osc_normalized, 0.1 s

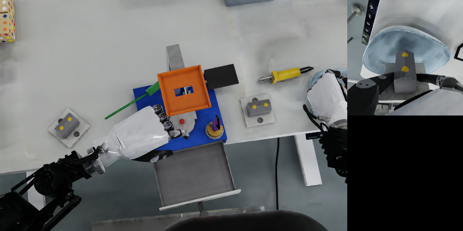R 453 -358 66, 29 -46 -84, 85 52 0, 27, tips -15 120 192, -16 175 201, -26 128 150, -48 134 144, -69 139 137. L 332 14 175, -21 -75 -63, 44 -64 62, 44, tips 57 123 193, 60 189 202, 60 136 146, 80 139 136, 101 145 128. Camera 95 35 1181, 29 -1 -96, -5 -100 0

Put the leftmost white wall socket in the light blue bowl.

[0.003, 0.000, -0.009, 0.000, 0.000, 0.000, 0.79, 0.000, 0.000, 0.000, 0.000, 0.000, 0.000, 0.000, 0.000, 0.000, 0.000, 0.000, 0.000, 0.000, 0.000, 0.000, 0.000, 0.000, 0.000, 0.000, 0.000, 0.000, -0.01, 0.000, 0.000, 0.000, 0.000, 0.000, 0.000, 0.000, 0.000, 0.000, 0.000, 0.000, 0.000, 0.000, 0.000, 0.000]
